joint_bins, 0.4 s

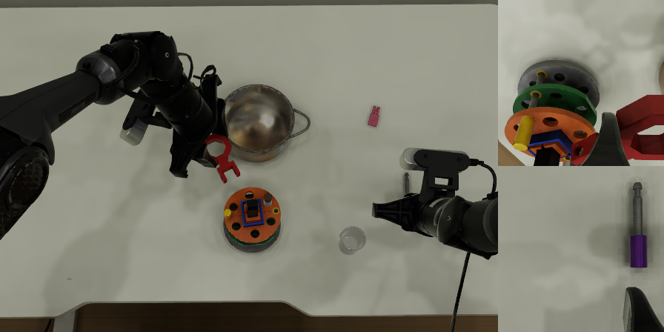R joints 15 104 -23 31 -11 -15, 266 -258 65, 39 0 -92, -3 -100 -1, 27. L joints -25 123 -84 -24 55 -88, 341 62 113, -14 -35 -93, 97 -25 -5, 46. Camera 6 -3 885, 37 1 -93, 3 -100 0

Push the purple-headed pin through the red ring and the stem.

128 129 128 127 128 129 71 117 128 124 126 129 137 102
